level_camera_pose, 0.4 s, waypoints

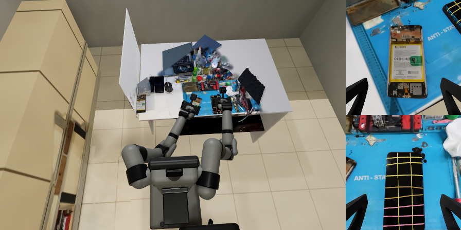R 331 1214 743, -3 76 64, 100 0 4, 89. L 128 1231 709, 28 71 65, 92 1 -40, 89. Camera 1315, -1 89 46, 100 1 0
R583804436497576564600500504089 L532808427528571565592501460089

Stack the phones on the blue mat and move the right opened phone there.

R583804436497577564600500505090 L532804426529571564591500459090
